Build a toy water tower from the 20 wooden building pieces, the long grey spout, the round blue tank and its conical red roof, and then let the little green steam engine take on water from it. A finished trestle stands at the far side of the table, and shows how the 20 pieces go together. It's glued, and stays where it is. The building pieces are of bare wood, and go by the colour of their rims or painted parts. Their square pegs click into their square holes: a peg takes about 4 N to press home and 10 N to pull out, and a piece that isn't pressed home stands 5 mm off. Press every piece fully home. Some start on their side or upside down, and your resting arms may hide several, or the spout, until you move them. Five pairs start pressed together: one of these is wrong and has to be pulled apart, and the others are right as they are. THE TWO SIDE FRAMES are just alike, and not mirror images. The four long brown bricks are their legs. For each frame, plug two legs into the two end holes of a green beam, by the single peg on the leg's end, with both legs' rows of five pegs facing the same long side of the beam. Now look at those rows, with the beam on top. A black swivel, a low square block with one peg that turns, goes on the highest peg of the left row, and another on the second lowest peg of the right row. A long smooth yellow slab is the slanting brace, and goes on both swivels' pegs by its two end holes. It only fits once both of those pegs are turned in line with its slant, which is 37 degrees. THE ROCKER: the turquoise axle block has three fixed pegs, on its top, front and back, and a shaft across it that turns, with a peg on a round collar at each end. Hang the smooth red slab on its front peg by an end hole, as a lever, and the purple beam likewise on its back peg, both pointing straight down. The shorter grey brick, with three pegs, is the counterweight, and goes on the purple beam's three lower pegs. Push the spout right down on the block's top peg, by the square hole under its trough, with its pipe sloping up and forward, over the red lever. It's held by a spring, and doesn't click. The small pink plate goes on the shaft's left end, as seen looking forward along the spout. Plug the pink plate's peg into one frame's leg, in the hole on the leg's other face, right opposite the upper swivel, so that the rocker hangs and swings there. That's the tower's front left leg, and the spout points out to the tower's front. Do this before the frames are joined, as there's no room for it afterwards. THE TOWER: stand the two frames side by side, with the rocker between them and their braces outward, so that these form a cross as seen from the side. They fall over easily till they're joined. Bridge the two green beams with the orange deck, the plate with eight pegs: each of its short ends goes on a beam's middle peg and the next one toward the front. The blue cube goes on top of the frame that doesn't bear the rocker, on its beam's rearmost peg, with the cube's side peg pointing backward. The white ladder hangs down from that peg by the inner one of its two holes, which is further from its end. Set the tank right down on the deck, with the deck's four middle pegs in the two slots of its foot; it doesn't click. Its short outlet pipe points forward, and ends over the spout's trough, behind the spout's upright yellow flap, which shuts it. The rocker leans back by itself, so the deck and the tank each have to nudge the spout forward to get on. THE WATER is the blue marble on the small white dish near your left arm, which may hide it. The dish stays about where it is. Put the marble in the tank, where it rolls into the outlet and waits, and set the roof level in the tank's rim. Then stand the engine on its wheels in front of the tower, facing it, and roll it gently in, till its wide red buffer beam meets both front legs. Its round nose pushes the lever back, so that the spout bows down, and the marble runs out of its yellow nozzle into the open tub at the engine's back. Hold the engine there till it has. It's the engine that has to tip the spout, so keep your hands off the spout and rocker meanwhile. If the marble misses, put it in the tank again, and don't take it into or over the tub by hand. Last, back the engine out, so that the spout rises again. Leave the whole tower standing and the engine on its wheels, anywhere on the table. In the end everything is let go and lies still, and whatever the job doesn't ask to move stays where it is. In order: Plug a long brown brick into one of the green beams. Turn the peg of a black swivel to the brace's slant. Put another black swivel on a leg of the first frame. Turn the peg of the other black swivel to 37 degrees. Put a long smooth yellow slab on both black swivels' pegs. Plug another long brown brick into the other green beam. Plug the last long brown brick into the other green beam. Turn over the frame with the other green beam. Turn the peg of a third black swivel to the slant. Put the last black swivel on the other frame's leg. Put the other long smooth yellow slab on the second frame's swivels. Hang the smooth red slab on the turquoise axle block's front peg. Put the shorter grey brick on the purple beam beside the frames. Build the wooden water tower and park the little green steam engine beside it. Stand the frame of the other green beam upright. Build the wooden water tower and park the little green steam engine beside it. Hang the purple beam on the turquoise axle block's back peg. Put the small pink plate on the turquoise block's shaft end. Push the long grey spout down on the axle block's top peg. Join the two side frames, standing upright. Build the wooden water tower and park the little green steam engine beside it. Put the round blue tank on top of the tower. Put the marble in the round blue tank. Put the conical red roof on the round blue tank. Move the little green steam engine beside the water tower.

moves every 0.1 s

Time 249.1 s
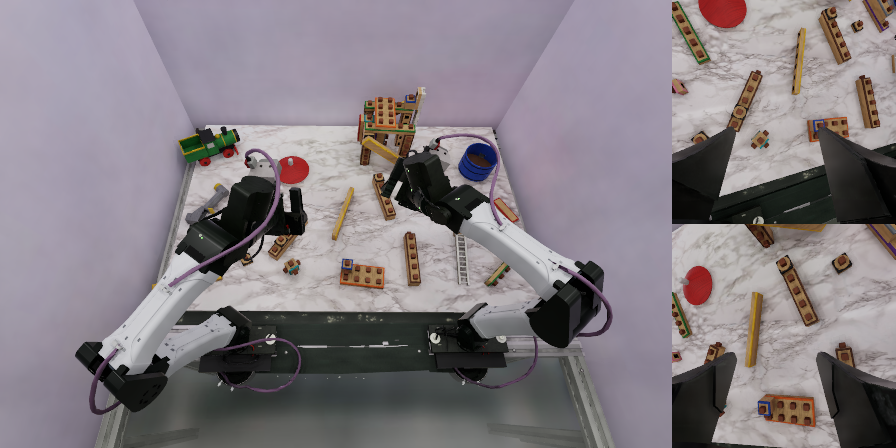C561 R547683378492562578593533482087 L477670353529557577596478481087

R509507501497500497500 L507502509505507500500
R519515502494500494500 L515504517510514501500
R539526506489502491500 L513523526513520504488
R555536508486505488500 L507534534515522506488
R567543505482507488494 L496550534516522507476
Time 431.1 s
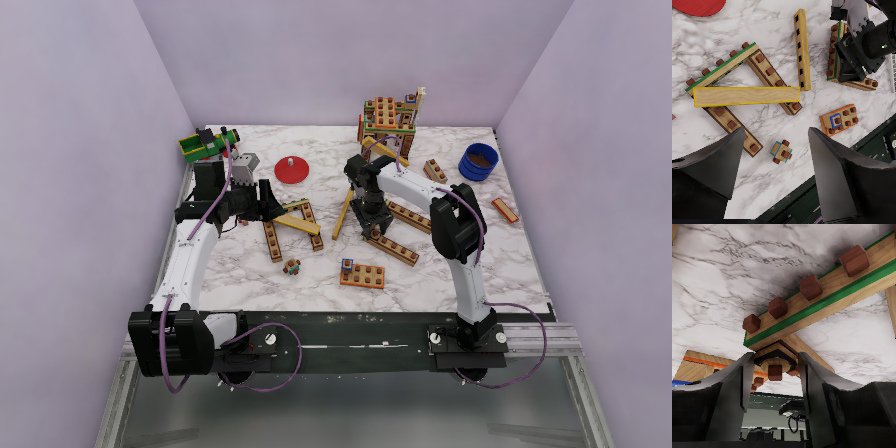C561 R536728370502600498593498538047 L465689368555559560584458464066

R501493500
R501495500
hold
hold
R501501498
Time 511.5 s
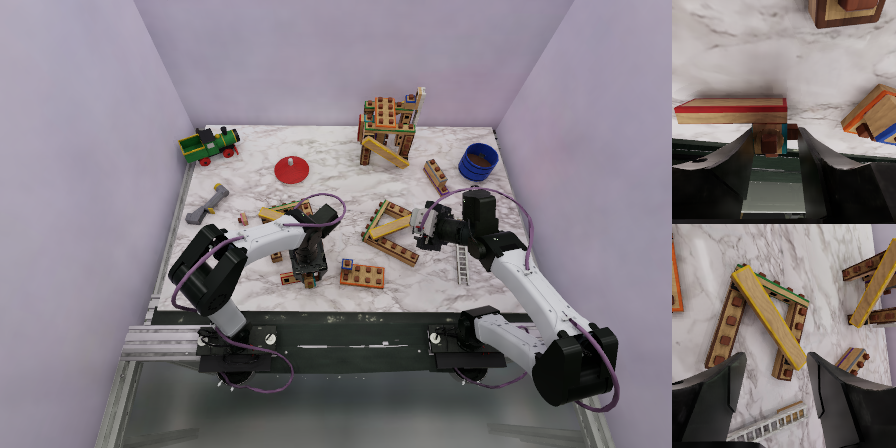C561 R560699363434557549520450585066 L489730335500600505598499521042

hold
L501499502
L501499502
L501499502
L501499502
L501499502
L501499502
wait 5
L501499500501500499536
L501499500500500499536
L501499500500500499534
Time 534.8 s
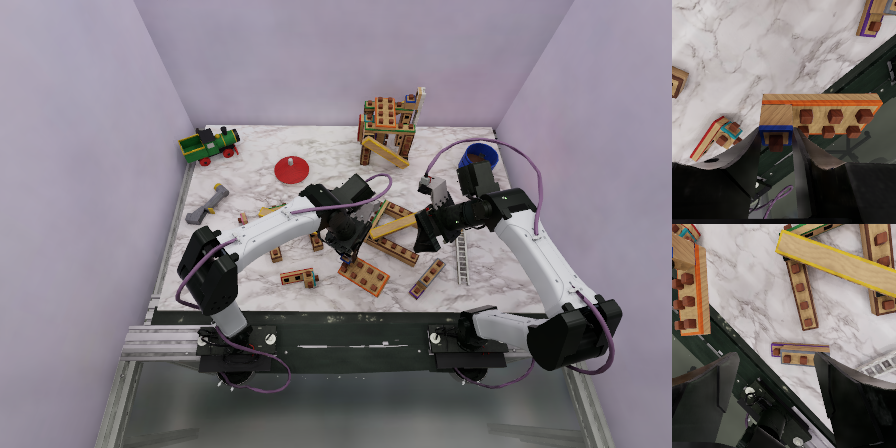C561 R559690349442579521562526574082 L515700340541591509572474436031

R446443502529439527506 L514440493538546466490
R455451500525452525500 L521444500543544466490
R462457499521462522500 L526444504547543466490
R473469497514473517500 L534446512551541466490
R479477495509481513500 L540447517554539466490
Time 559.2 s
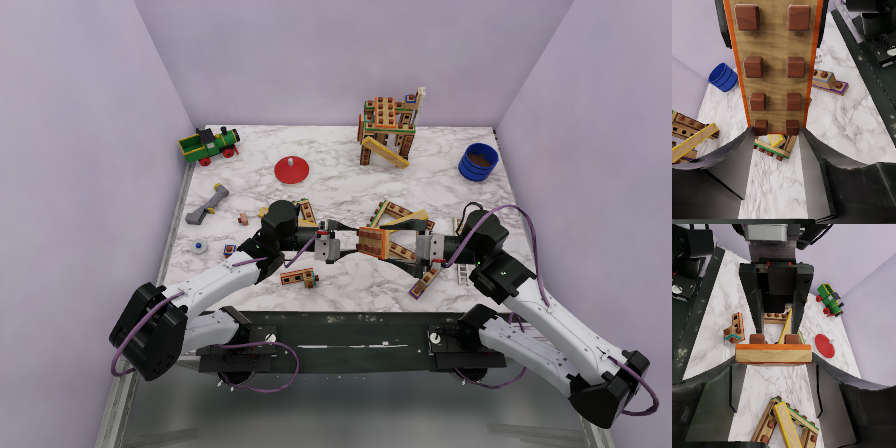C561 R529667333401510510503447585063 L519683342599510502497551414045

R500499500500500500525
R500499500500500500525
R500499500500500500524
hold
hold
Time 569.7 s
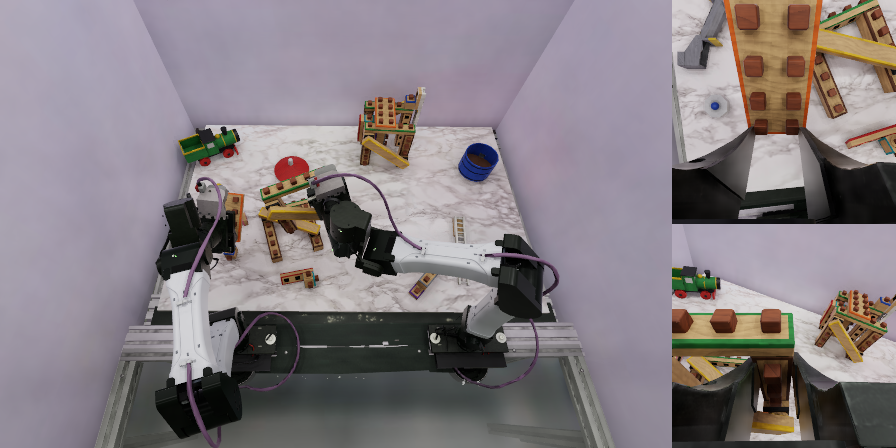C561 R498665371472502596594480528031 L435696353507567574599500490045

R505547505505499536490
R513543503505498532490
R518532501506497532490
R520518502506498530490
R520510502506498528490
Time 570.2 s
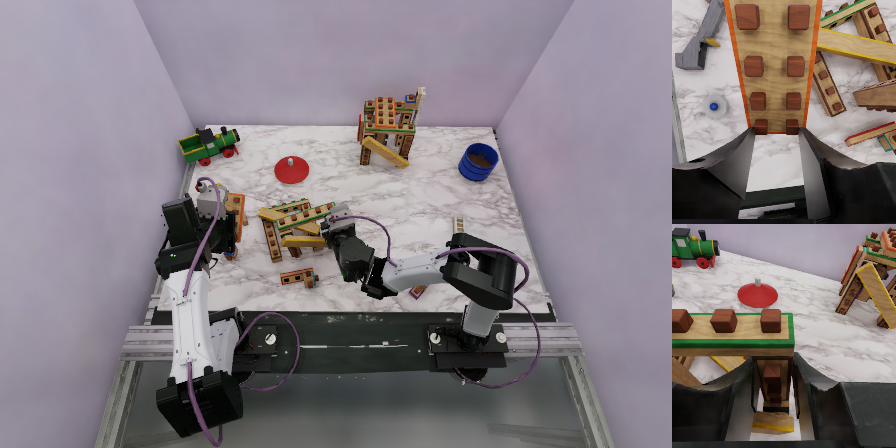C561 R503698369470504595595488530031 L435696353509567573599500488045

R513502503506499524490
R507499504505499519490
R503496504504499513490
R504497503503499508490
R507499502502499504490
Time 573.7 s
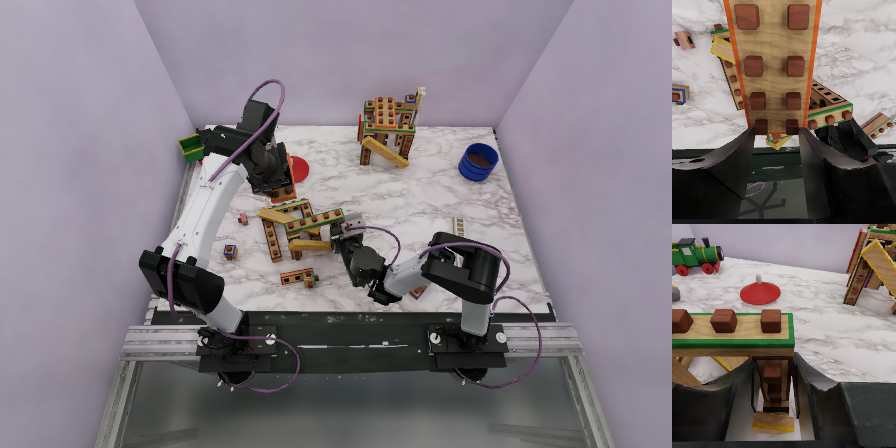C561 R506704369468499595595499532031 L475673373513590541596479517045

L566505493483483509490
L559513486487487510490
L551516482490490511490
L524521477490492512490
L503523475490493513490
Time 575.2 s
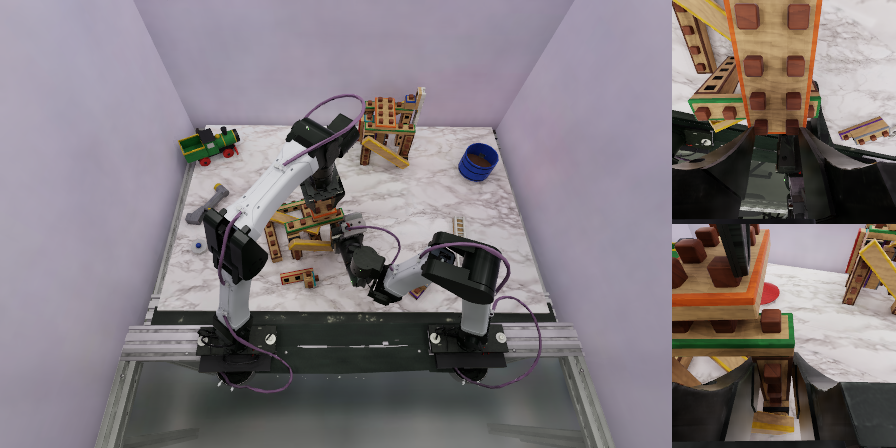C561 R507704369469499595595499531031 L497682366495597523595498531045

L495499495499500503490
L498502497
L501503499
L502503500
L502503501
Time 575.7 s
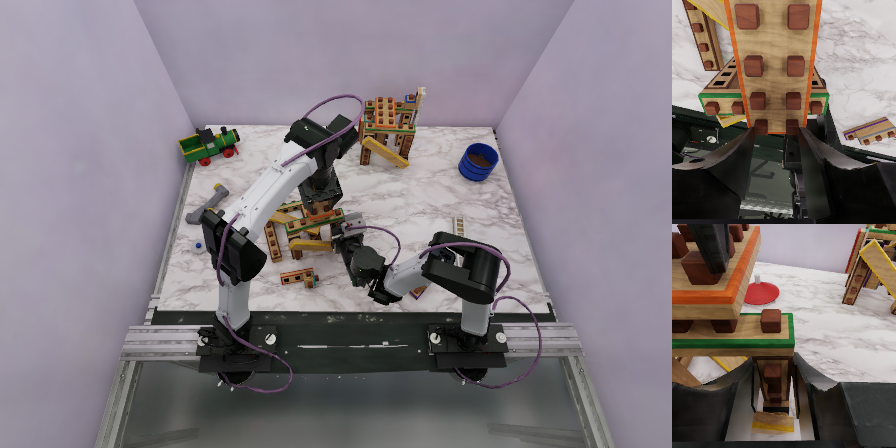C561 R507704369469499595595499531031 L496681365493597523595500531045

L502503501
L502503501
L502503501
L502503501
L502503501
L501503501
L501502502
L501502502
L502502502
L502501502
L501500501
hold
L501498501
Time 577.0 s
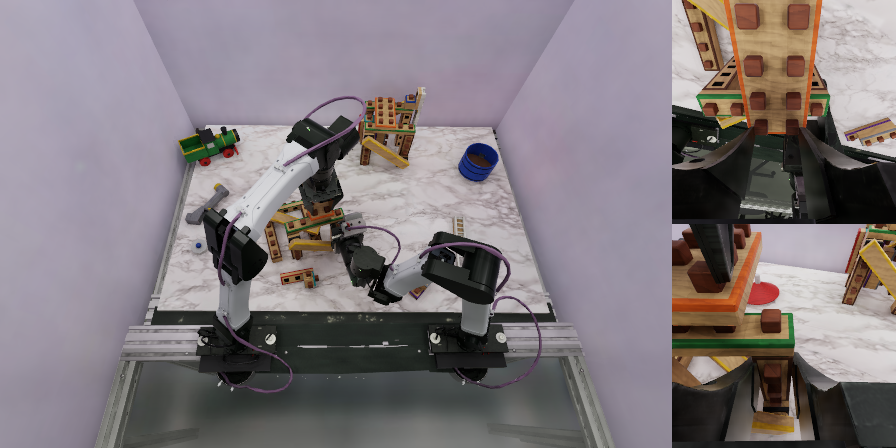C561 R507704369469499595595499531032 L496682365492597522595501531045

L501498501
L500500501
L500503500
L499503500500500500490
L498503499
L498500498
L498499498
L498499498
L498499498
L498499498
L499499499
L499500499
L498502498
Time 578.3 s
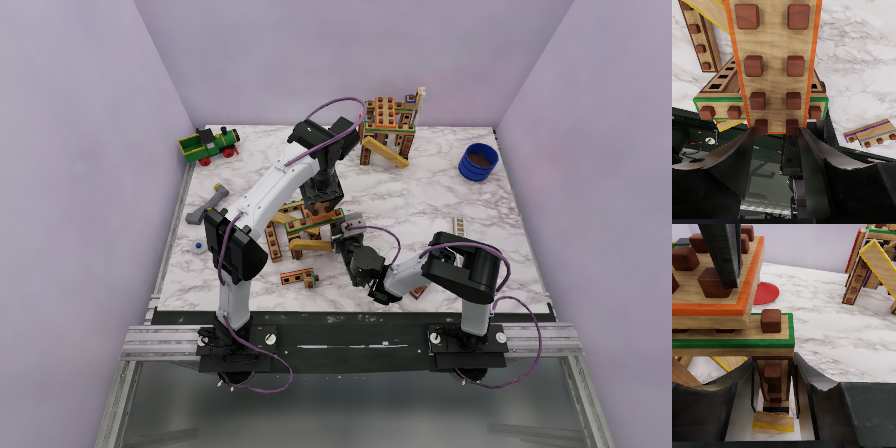C561 R507704369469499595595499531031 L497683365492597522595500531045

L498503498
L498504498499500501490
L498504498
L498504498
L498504498
L498504498
L498504498
L498504498
L498504498
L499504499
L497501498
L495499496500500500490
L495499496
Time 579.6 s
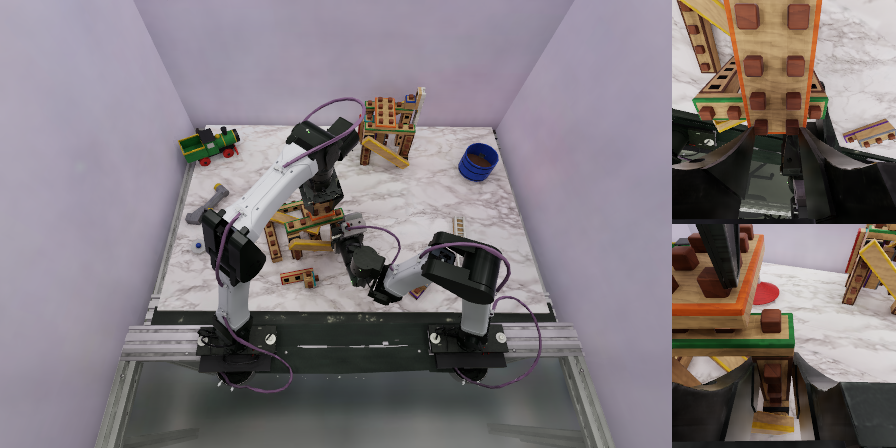C561 R507704369469499595595499531032 L496683365493597523595499531045

L496499497
L498499498
L499496499
L500497499
L499498499
L500499499
L500500499
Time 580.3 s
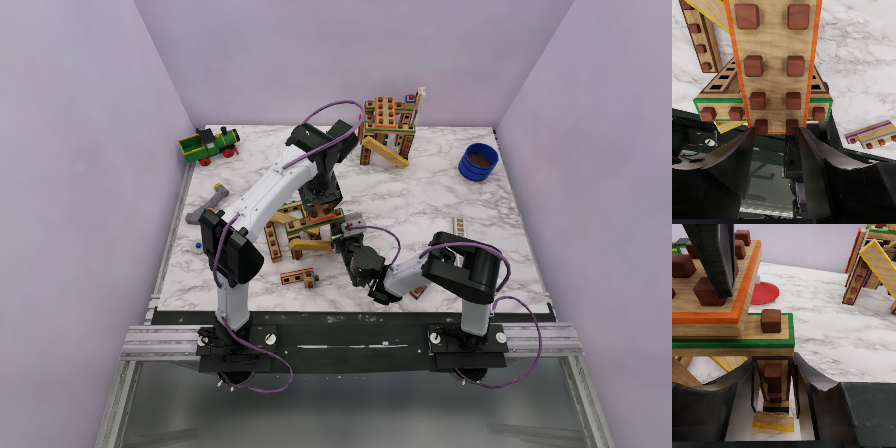C561 R507704369469499595595499531032 L496685365492597523595500531045

L501499500
L501498500
L501498500
L501498500
L501498501
L501498501
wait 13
L500505499499500501490
L499511498498500502490
L497518496495500504490
L495525494492500506490
L493531492490500508490
L493536490488500510490
L493535491488500509490
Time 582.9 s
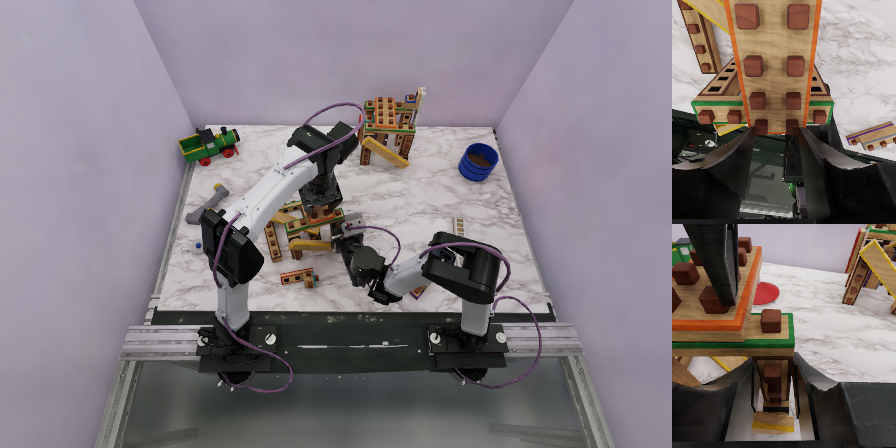C561 R507704369469499595595499531031 L496686365492597522595501531045

L494532492489500509490
L494531493490500508490
L495531493490500508490
L496523495493500506490
L498515497496500503490
L499507499498500501490
L499499500501500499490
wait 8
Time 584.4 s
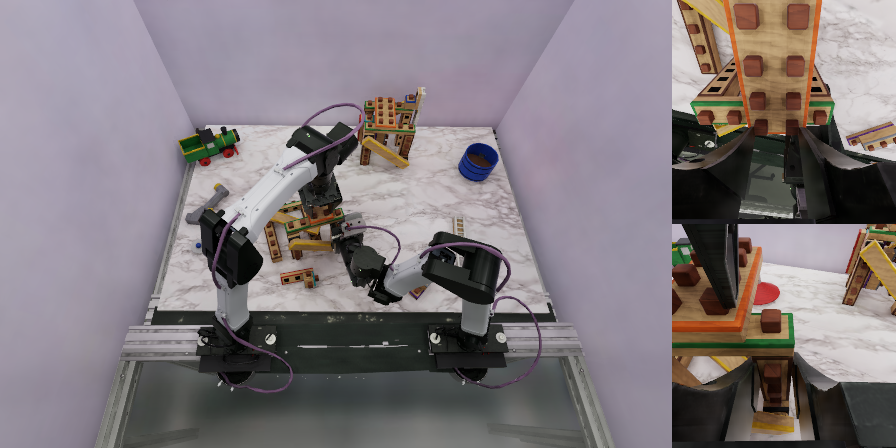C561 R507704369468499595595499532031 L496686364492597523595500531045

hold
hold
hold
L500501499499500501535
L500501499499500501535
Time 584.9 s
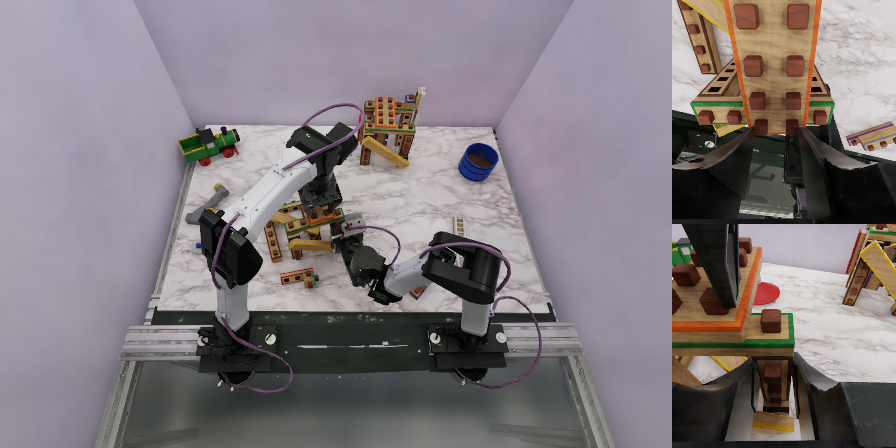C561 R506704369468499595595499532031 L496686364493597523595500531061

L500500499500500501533
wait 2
L498500501
L499500502
L499500502
L499500502
L499500502
L499500502
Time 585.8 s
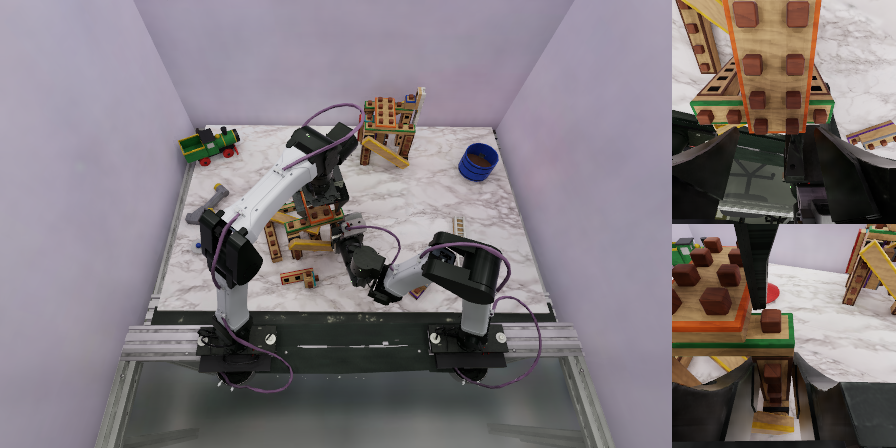C561 R507704369469499595595499531031 L496686364493597523595500531079

hold
hold
hold
hold
L505491503501501498500
L508481506502503497500
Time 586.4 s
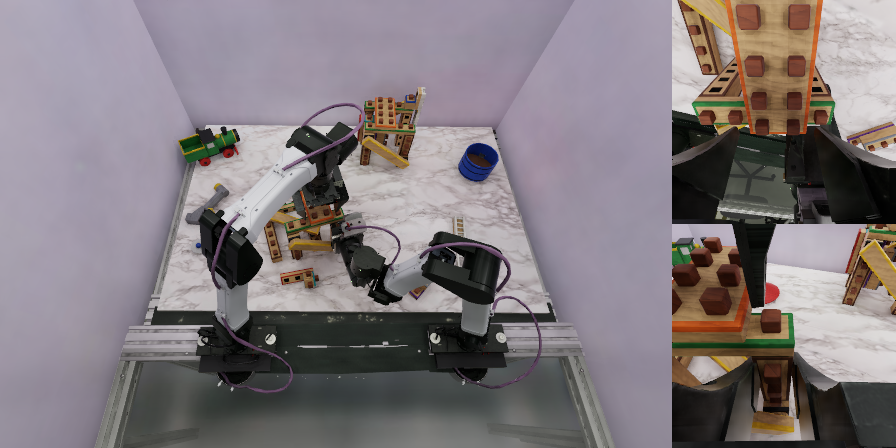C561 R507704369469499595595499531031 L496685365492597524595500531079

L509472514506507493500
L509471520508511490500
L483480520508515490500
L460482522510517489500
L435485516515518489500
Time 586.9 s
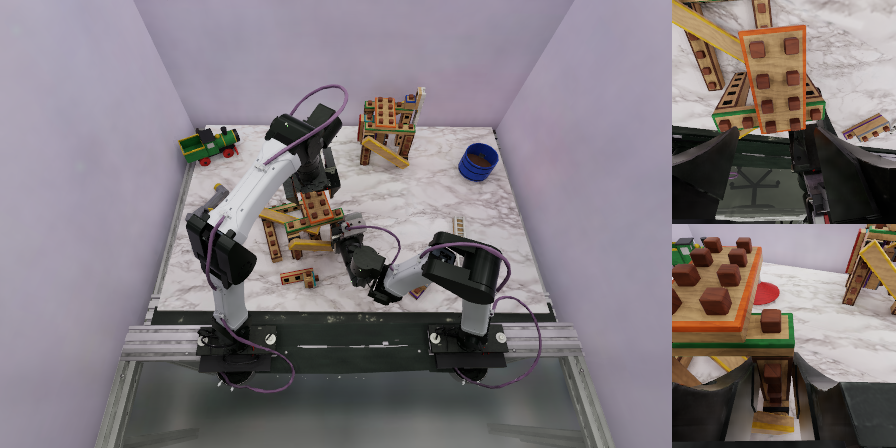C561 R507704369469499595595499531031 L488678370503595531597490523079

R500501500 L424484507520520490500
R500499499500500499490 L425492497526524493500
R499498499499500498490 L430500495530526497500
R497479499499499499490 L435516490531525503500
R495460500499499500490 L438524488533524508500
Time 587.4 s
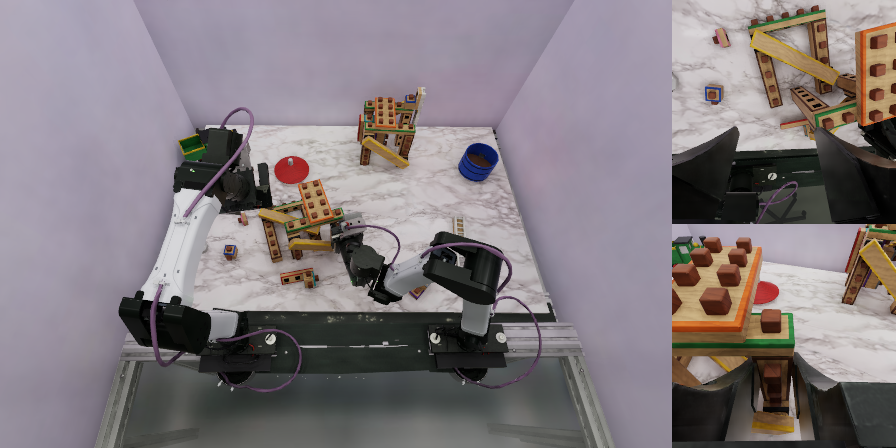C561 R507703369469501595595497531031 L453681361511585551598484507079

R490428499501497504490 L449529487531521511500
R485399498504495510490 L456529489529518513500
R486387507507492516490 L471524495525515512500
R492389514509489519490 L479522499520513511500
R507421534509488515490 L490512505515511508500
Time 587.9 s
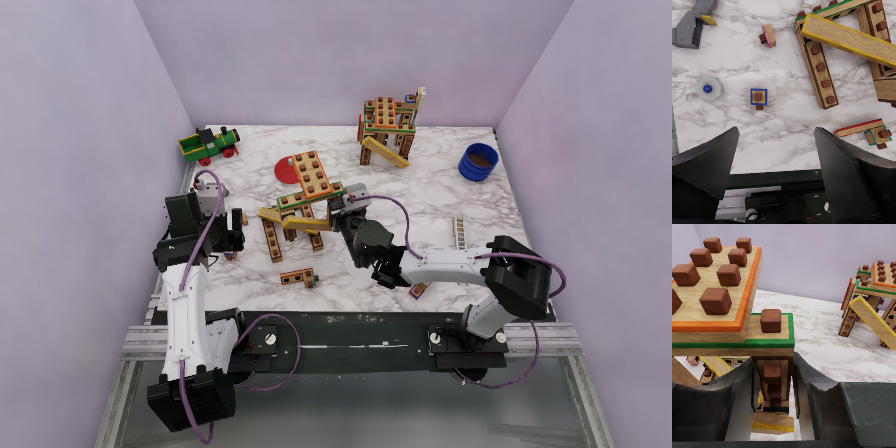C561 R505674373466495594594502534032 L436695350505573568600497496079

R522451554509490510490 L495505510511510505500
R533477564508490506490 L500498513509508502500
R535486563508489505490 L502497513507507500500
R536490554509486505490 L504498511506506500500
R536495547509483505490 L504498510505506499500
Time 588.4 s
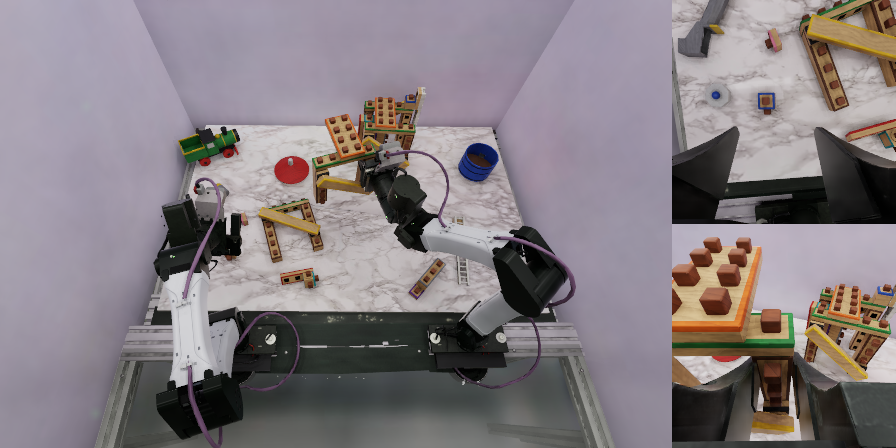C561 R527673400467494594594498533032 L434696350505570571600501492079

R541497539509482505490 L504498510505505499500
R548495534510483505490 L504498510504505499500
R552493525511483505490 L503498509504504499500
R555492519511483505490 L502499506502503499500
R558493509511483504490 L501500504
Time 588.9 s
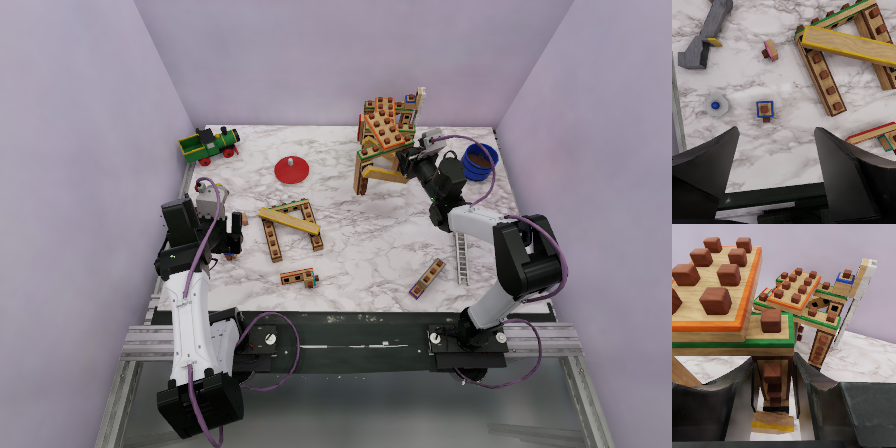C561 R556683416462498592592497538032 L435695352508567574599500488079

R560495503510484502490
R562497494510485501490
R562499488509485500490
R562499482509488499490
R562499479509491499490
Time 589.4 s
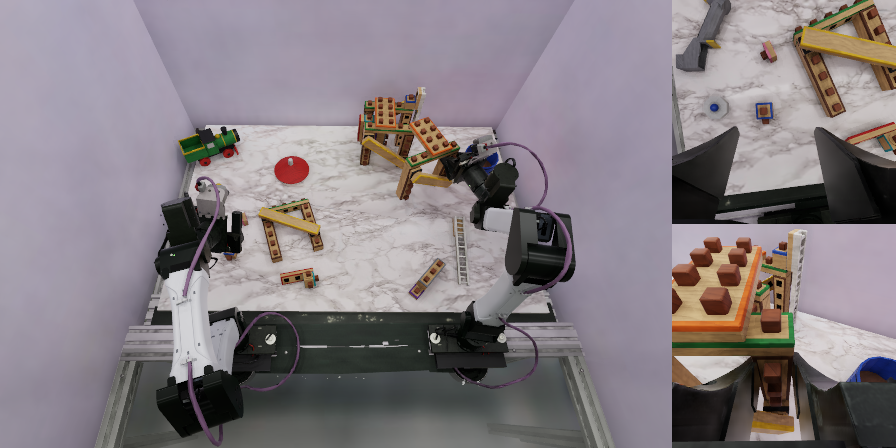C561 R591690417459498591591497541032 L435696353509567574599500488079

R543506481508492499490
R525515484507492500490
R503523489504492501490
R490526491501491502490
R487516492501493501490
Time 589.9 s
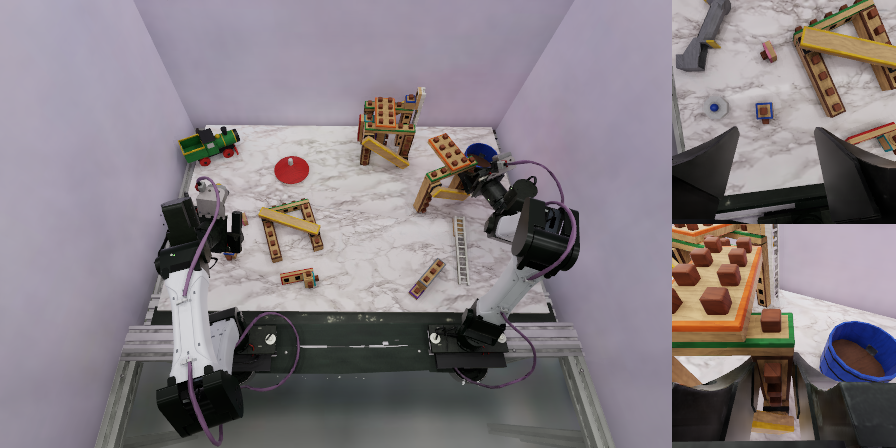C561 R603702413458500591591499542031 L435696353509567574599500488079

R489506494502494501490
R490500494503495500490
R491500495502495500490
R491500495502496501490
R491500495502496501490
R491500495502496501490
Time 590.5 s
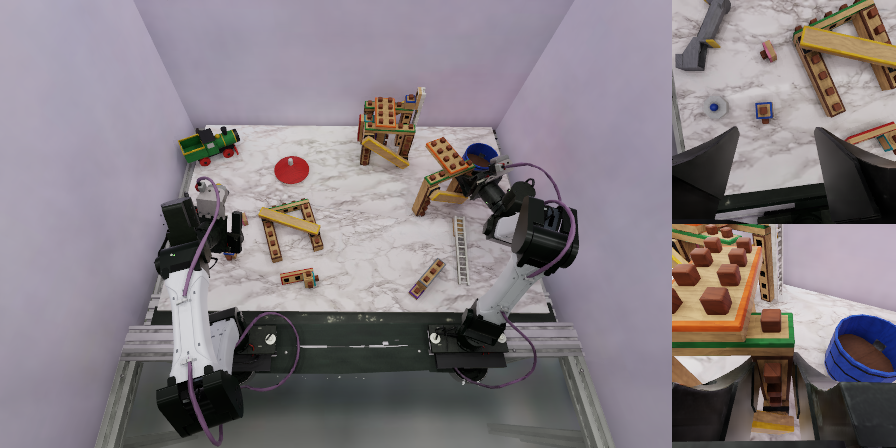C561 R603703412457501590590499543031 L435696353509567573599500488079

R491500495502496501490
R491500495502496501490
R491500496502496501490
R492500496501496501490
R494500497501497501490
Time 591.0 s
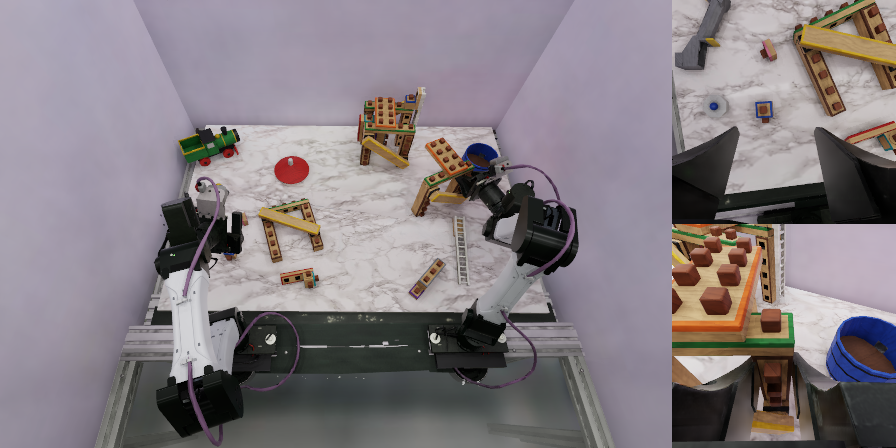C561 R602703412456499590590499544032 L435696353509568573599500488079

R495500497
R497500499
hold
hold
hold
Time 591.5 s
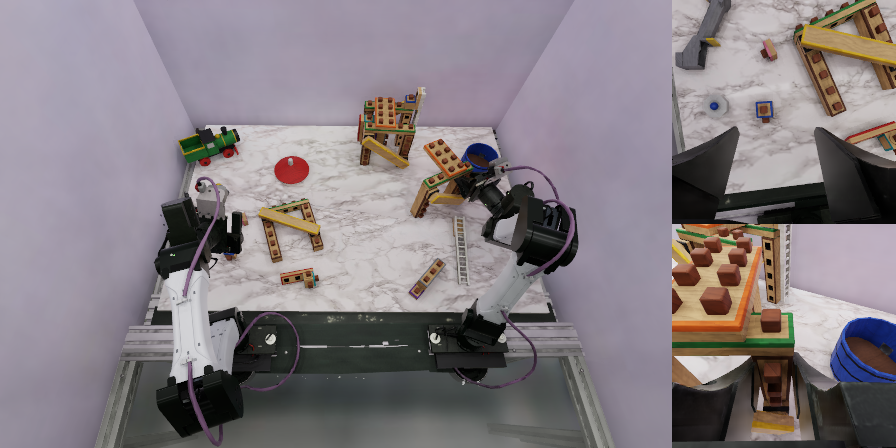C561 R601703411454499589589499546032 L435696353509568573599500488079

hold
R500500501499500500529
R500500501499500500529
R500500501500500500528
hold
hold
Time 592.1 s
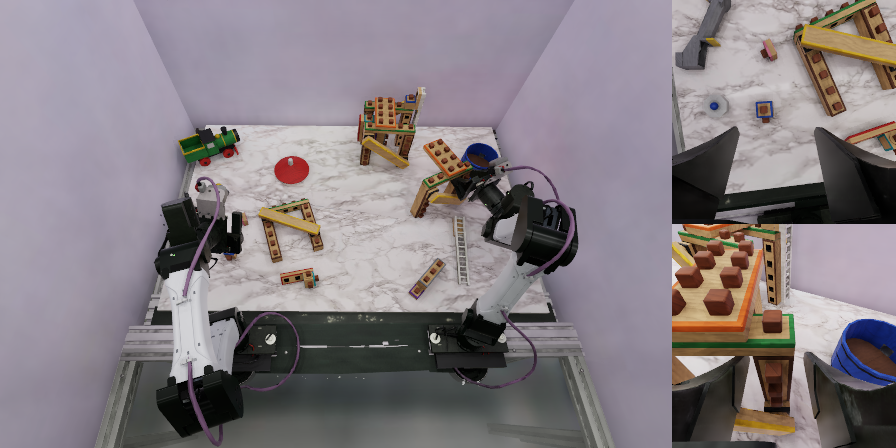C561 R601703411454498589589499546059 L435696353509568573599500488079

hold
R501502501
hold
R501502500
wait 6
R503501491497499501500 L494513498486496501500
R506501482496497502500 L487526496472492501500
R516504468489502504500 L483543504456491502492
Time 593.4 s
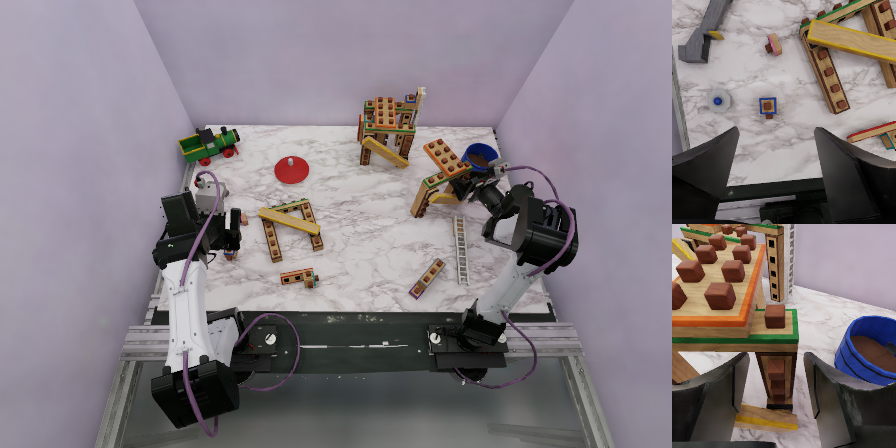C561 R600705410452500588588502548059 L433697354506576565600500491078

R526505456483507506500 L482559509445492502492
R525498452478513506500 L486562509446495504489
R517491454476515506500 L489556505452498505494
R507499450472516505500 L493538499466499506500
R505511443467519505500 L496526496475500505500
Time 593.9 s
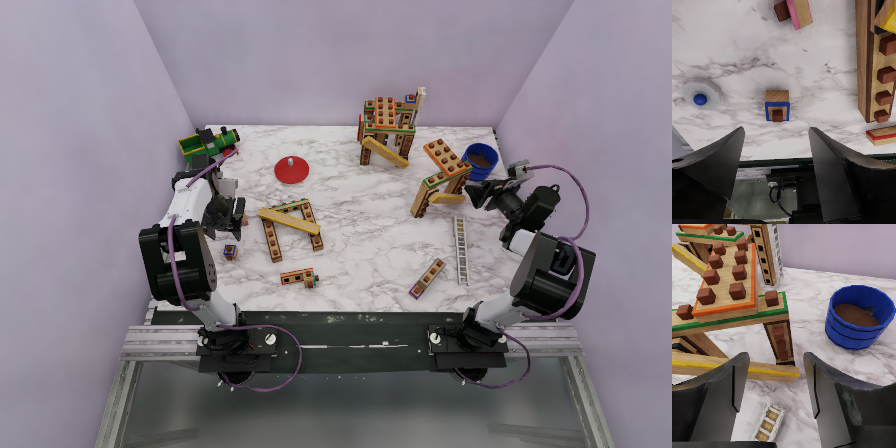C561 R607695395464514592593511534059 L428719362502599511600499495067

R506530437462524503500 L498515490484500503500
R510542433459528501500 L500506487490500502500
R506560442455527496506 L501501487493500501500
R502573451451524493506 L501499488495500501500
R495577465452517490505 L502499489495500500500
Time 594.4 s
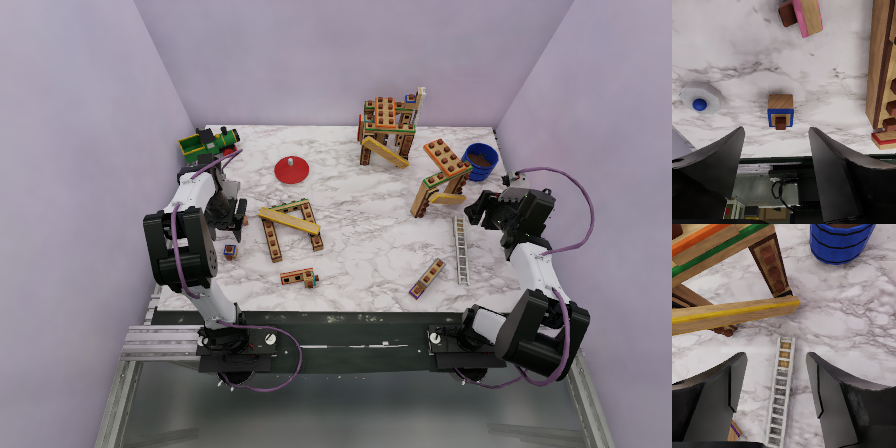C561 R606706378489554584599516503065 L428722362500600504600500494067

R498569474456513486500 L502500489495500500500
R503548482468509485500 L502500491496500500500
R503532488478506486500 L502500493
R506515492488505490500 L501500496
R507505497495504494500 L501500498
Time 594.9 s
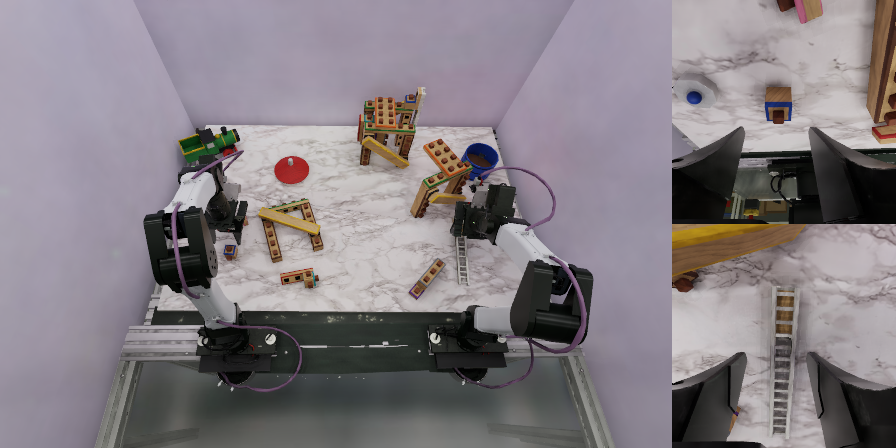C561 R603723372501581559600502496065 L428721360500600501600500494067

R508499500498504496500 L500501499
R506498501499503498500
R505498502500503499500
R504499501
R503499501
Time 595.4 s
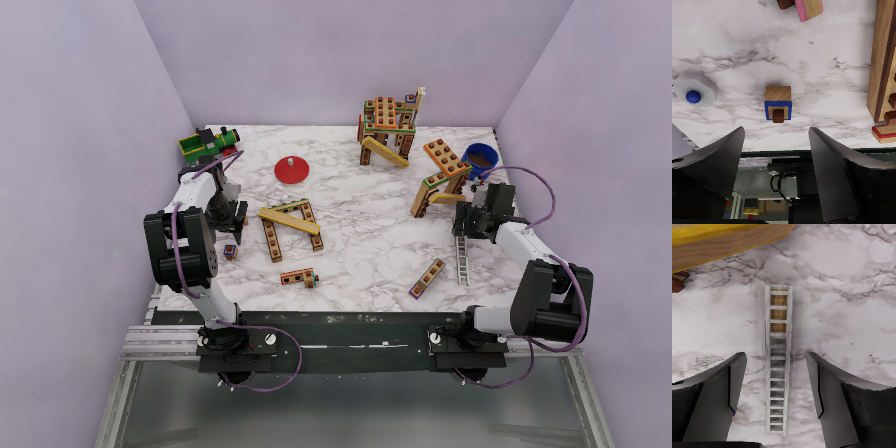C561 R604723372504581558600500494065 L428721360500600500600500495067

R502499501
hold
hold
hold
hold
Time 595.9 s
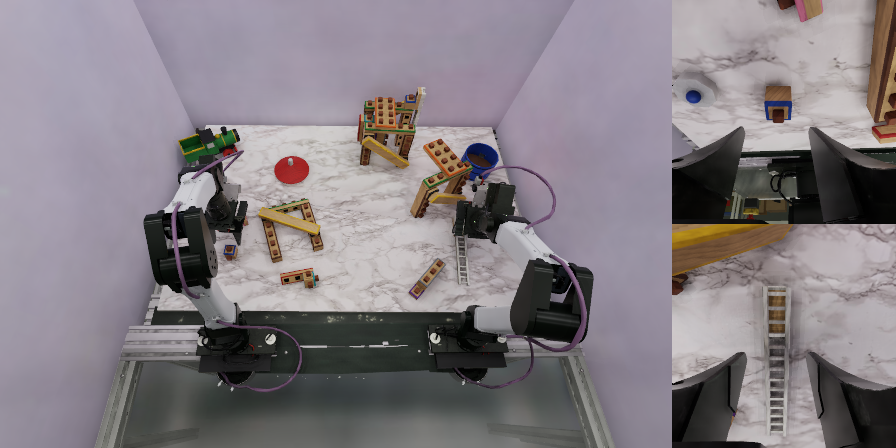C561 R604722372504581558600500493065 L428721360500600500600500495067

R501507508 L500513504502500500500
R502513515 L499525507503500501500
R502519518500501500500 L500533505
R502518520501501500500 L500536502500500500500
R502512519 L501531500
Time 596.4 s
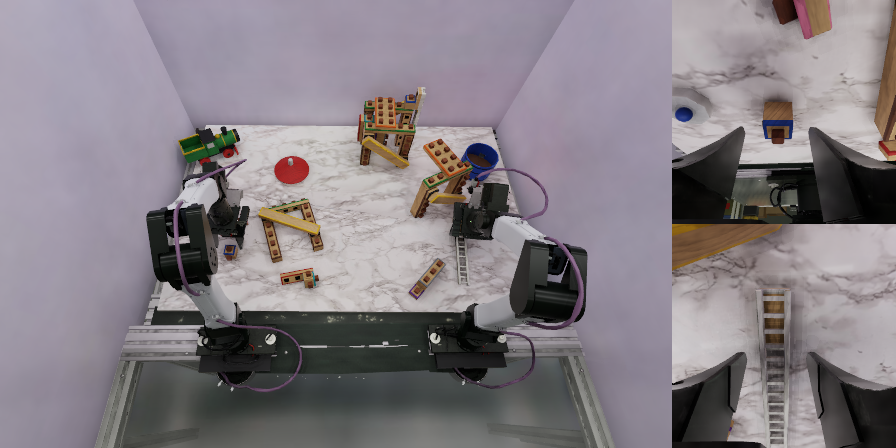C561 R605730374504585553600500492065 L428729360500600501600500494067

R501507518503500500500 L501526498498500500500
R501501515504500499500 L501517498
R500498512504500499500 L501511499
R500496510505499499500 L501507499
R499496508504499500500 L501505498
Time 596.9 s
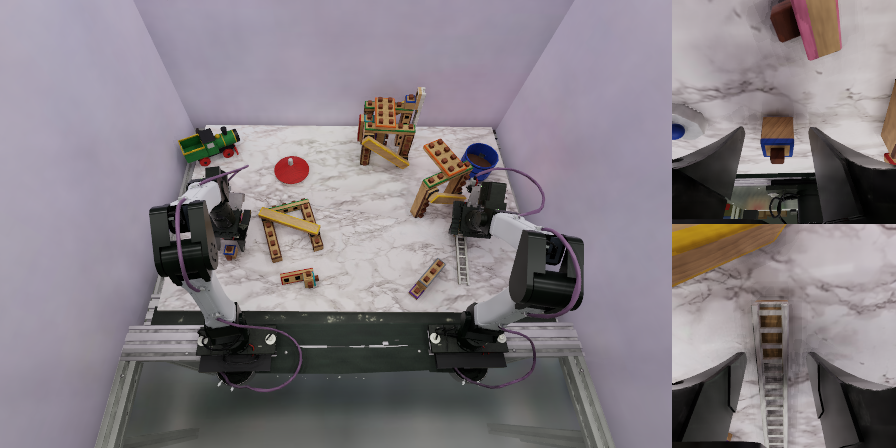C561 R606732376505585553600500491065 L428733360500600501600500494067

R499496507504499500500 L501505497
R499497506503499500500 L501503497
R499497506503499500500 L501502498
R498498504
R498499502
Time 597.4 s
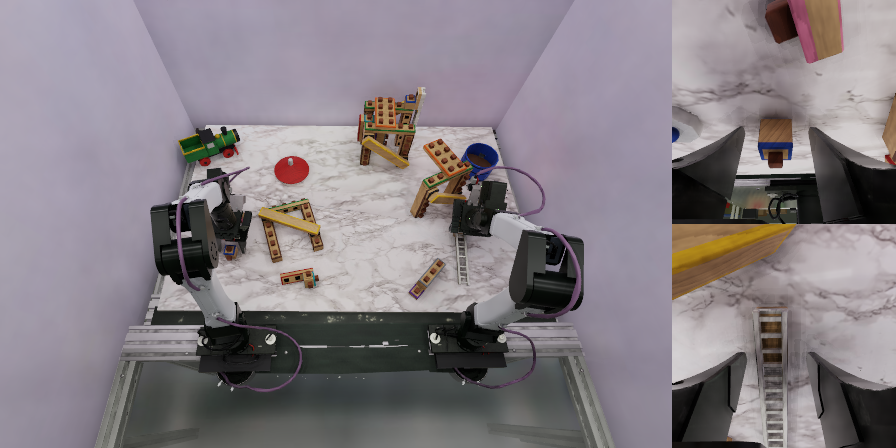C561 R606731378505583555600500491065 L429735360500600500600500494067

hold
hold
hold
hold
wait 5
R500501499500500500460 L500500500500500500460
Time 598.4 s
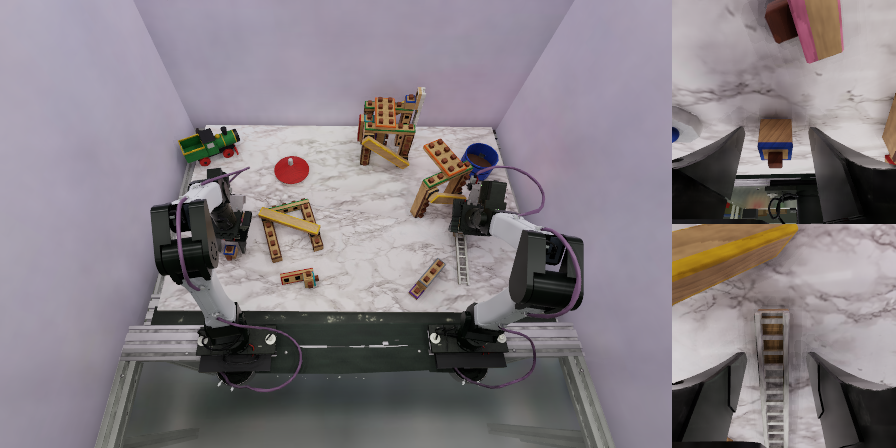C561 R606731378505583556600500491060 L429735360500600500600500495061

R500501499500500500460 L500500500500500500460
R500500499500500500460 L500500500500500500460
R500501499500500500470 L500500500501500500470
R500501499500500500470 L500499500501500500470
R500501499500500500470 L500499500500500500470
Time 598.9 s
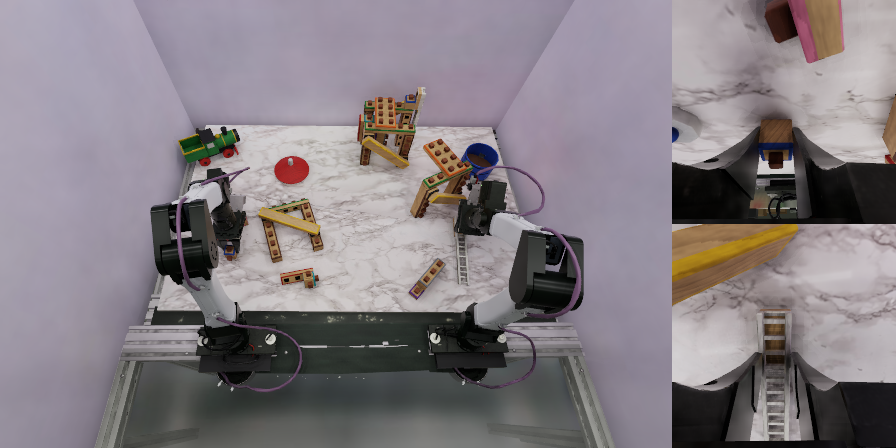C561 R606731378505583556600500491031 L429735360500600500600500495031

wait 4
R502495495499499500490 L502490496499497499490
R504490491497498500490 L505481492497494498490
R508481492498496497490 L516467500500489497490
R511473493499494495490 L525453509504484496490
R515458502504490489490 L541437524511481494490
R519444511508487485490 L553428532516478492490
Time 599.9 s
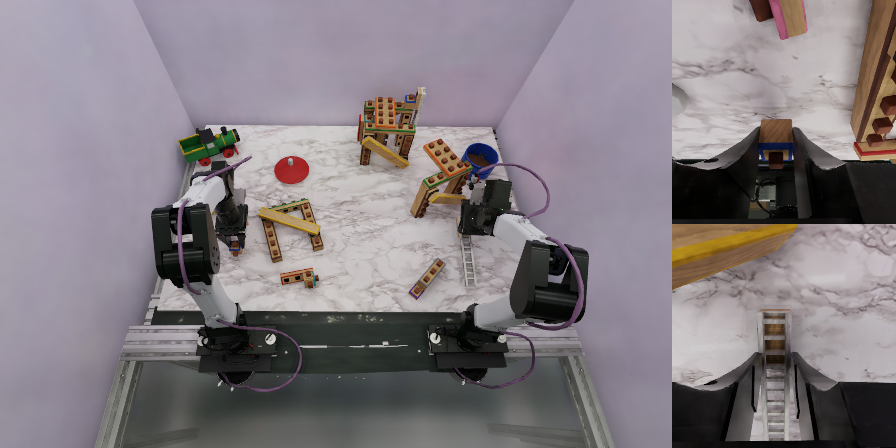C561 R607725377505582557600495498031 L436725361501600501600499507031

R520431518511484480490 L563424527516476488490
R521425519513483477490 L567424521515474484490
R515420518515482476490 L570424518514473479490
R508417517517481475490 L573424519514472476490
R488421515519479479490 L579427525514473471490
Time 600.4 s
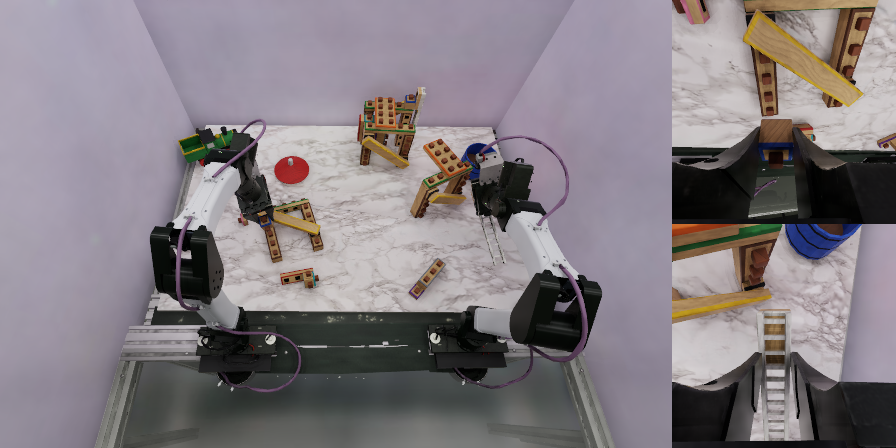C561 R610698384509566575594470515031 L461702370514597520593480531031

R471426514521476482490 L583429532514474467490
R452440510520474488490 L583443540511476464490
R444448509520473492490 L583454548509477462490
R436456506521472497490 L577469550505481464490
R430463502520470500490 L573480550502484466490
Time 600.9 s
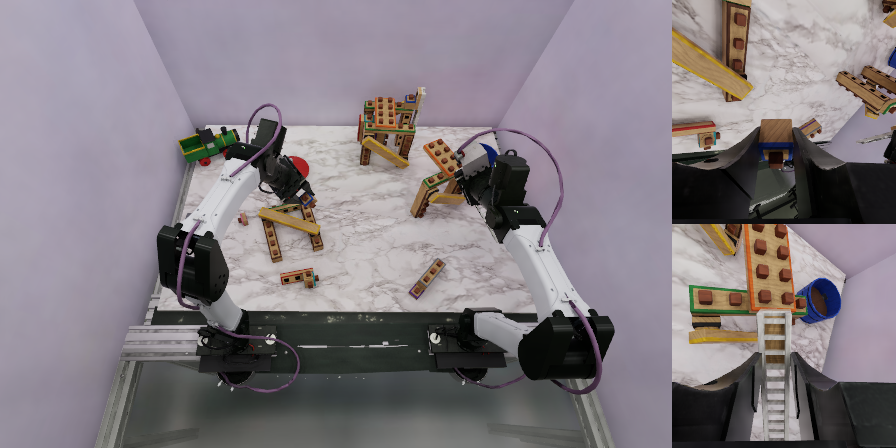C561 R591679386489547588582454535031 L489691380538586533570450551031

R426469493519469502490 L563485544501488470490
R425471488519469503490 L554483537501491474490
R426469481520469505490 L541480529503494479490
R427466476521469506490 L532481522503496484490
R429462471522469507490 L522480518505498488490
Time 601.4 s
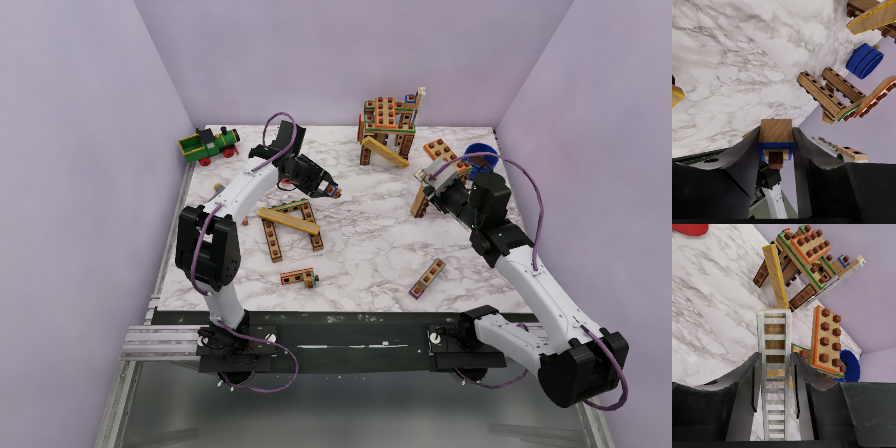C561 R562672378453528583566449555031 L503694388551579533552441562031

R430459467523469508490 L515479514505500491490
R432456464525468511490 L511480512506501493490
R434454462527469513490 L509481511506501494490
R438458465528471515490 L508482510506501495490
R439460468529473516490 L508482510506502495490
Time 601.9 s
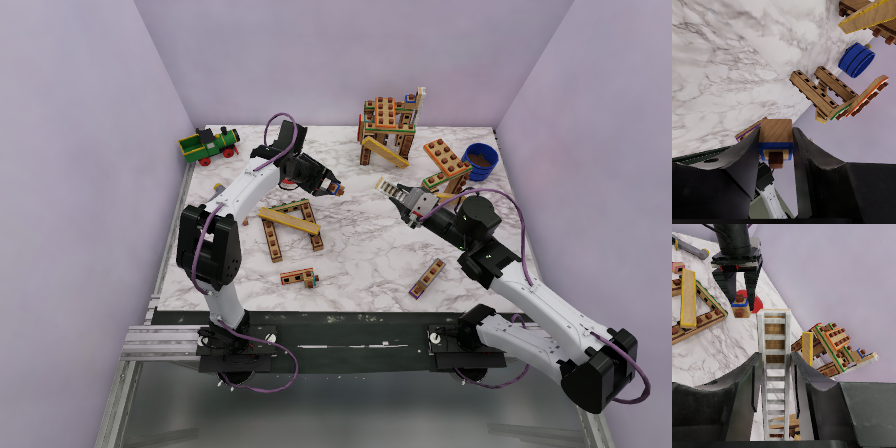C561 R536662364421501562549441564031 L505692389553577535549439562031

R449474489526480516490 L507483509505502496490
R457485508524487515490 L506487507504501497490
R468514528517495512490 L503493503502501498490
R476534535512499509490
R484542533508501505490 L500502499
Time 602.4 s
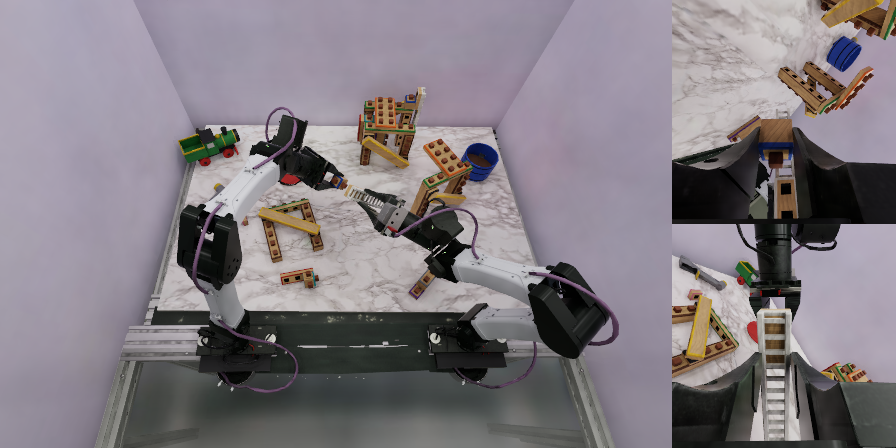C561 R520677369414490549544437564031 L507688392557573537547434559031

R489535530506502504490 L499502499
R490511525507502505490 L499502499
R490496523507501505490 L499502499
R494483517508501506490 L499502499
R496475515508501506490 L499502499
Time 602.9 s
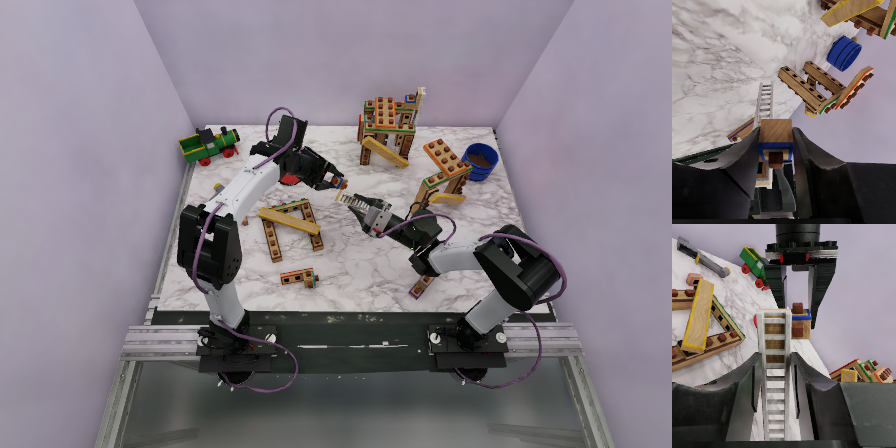C561 R515688375414489549544437564031 L507688392557573537547434559031

R499478511507501505490 L499502499
R499483510505501504490 L499502499
R499485510504501503490 L499502499
R499486510504501503490 L499502499
R500489509503501502490 L499502499
